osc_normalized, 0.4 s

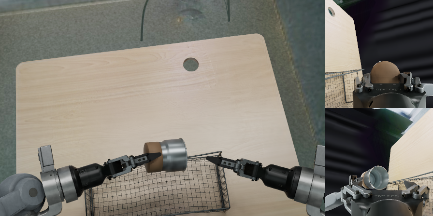R 317 -89 240, 46 85 -24, 14 -33 -93, 101. L 340 39 243, 22 -96 -18, -18 -22 96, 67. Camera 109 51 1117, 37 -5 -93, -14 -99 0

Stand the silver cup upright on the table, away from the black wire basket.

[0.007, 0.056, 0.063, 0.211, -0.028, 0.016, -1.00, 0.048, -0.003, 0.044, -0.241, 0.002, 0.008, -0.07]
